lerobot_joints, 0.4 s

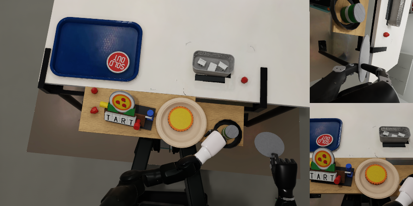R joints 26 -45 -8 -16 -49 -4 -26, 311 -408 107, 75 14 -64, 63 12 77, 1, tips 0 109 179, 2 128 175, -8 100 123, -30 101 120, -51 110 120. L joints -30 -10 -64 21 105 12 -15, 367 -208 -22, 37 -27 -89, 50 -74 44, 16, tips 12 113 182, 11 145 184, 14 106 127, 37 110 123, 59 116 121. Camera 226 54 1233, 22 2 -98, 9 -100 0
{"right_j1.pos": 26.2, "right_j2.pos": -45.0, "right_j3.pos": -7.9, "right_j4.pos": -16.1, "right_j5.pos": -49.3, "right_j6.pos": -3.9, "right_j7.pos": -25.8, "right_grip.pos": 1, "right_thumb_x.pos": 0.2, "right_thumb_y.pos": 109.2, "right_thumb_z.pos": 178.5, "right_index_x.pos": 2.1, "right_index_y.pos": 127.6, "right_index_z.pos": 175.0, "right_middle_x.pos": -7.9, "right_middle_y.pos": 100.3, "right_middle_z.pos": 123.4, "right_ring_x.pos": -29.8, "right_ring_y.pos": 100.9, "right_ring_z.pos": 120.1, "right_little_x.pos": -51.3, "right_little_y.pos": 110.0, "right_little_z.pos": 120.0, "left_j1.pos": -30.1, "left_j2.pos": -10.1, "left_j3.pos": -64.1, "left_j4.pos": 20.9, "left_j5.pos": 105.4, "left_j6.pos": 11.9, "left_j7.pos": -15.0, "left_grip.pos": 22, "left_thumb_x.pos": 11.6, "left_thumb_y.pos": 113.3, "left_thumb_z.pos": 182.0, "left_index_x.pos": 11.5, "left_index_y.pos": 145.1, "left_index_z.pos": 183.7, "left_middle_x.pos": 14.4, "left_middle_y.pos": 105.7, "left_middle_z.pos": 127.1, "left_ring_x.pos": 36.8, "left_ring_y.pos": 110.2, "left_ring_z.pos": 123.1, "left_little_x.pos": 58.9, "left_little_y.pos": 116.0, "left_little_z.pos": 120.7}

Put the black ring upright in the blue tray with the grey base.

{"right_j1.pos": 26.2, "right_j2.pos": -45.0, "right_j3.pos": -7.9, "right_j4.pos": -16.1, "right_j5.pos": -49.3, "right_j6.pos": -3.9, "right_j7.pos": -25.8, "right_grip.pos": 0, "right_thumb_x.pos": 0.2, "right_thumb_y.pos": 108.5, "right_thumb_z.pos": 178.9, "right_index_x.pos": 2.0, "right_index_y.pos": 128.0, "right_index_z.pos": 175.2, "right_middle_x.pos": -7.9, "right_middle_y.pos": 100.3, "right_middle_z.pos": 123.4, "right_ring_x.pos": -29.7, "right_ring_y.pos": 100.9, "right_ring_z.pos": 120.0, "right_little_x.pos": -51.3, "right_little_y.pos": 110.0, "right_little_z.pos": 120.0, "left_j1.pos": -27.0, "left_j2.pos": -13.0, "left_j3.pos": -62.3, "left_j4.pos": 25.1, "left_j5.pos": 110.7, "left_j6.pos": 12.3, "left_j7.pos": -14.2, "left_grip.pos": 28, "left_thumb_x.pos": 11.6, "left_thumb_y.pos": 113.8, "left_thumb_z.pos": 181.8, "left_index_x.pos": 11.4, "left_index_y.pos": 144.2, "left_index_z.pos": 183.5, "left_middle_x.pos": 14.4, "left_middle_y.pos": 105.7, "left_middle_z.pos": 127.1, "left_ring_x.pos": 36.8, "left_ring_y.pos": 110.2, "left_ring_z.pos": 123.0, "left_little_x.pos": 58.9, "left_little_y.pos": 116.0, "left_little_z.pos": 120.7}
